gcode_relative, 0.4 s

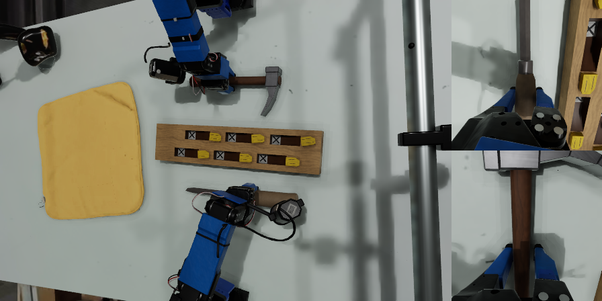R 2 -148 20, 0 0 -100, 2 100 0, 24. L -64 87 43, 1 4 -100, -3 -100 -4, 29. Camera -273 -21 699, 38 2 -93, -92 -3 -38

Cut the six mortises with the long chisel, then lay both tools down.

T1 G91 G1 X-0.7 Y-7.0 Z-0.3 A-0.4 B0.0 C0.0 S42.1
T2 G91 G1 X0.0 Y0.0 Z0.0 A0.0 B0.0 C0.0 S0.0
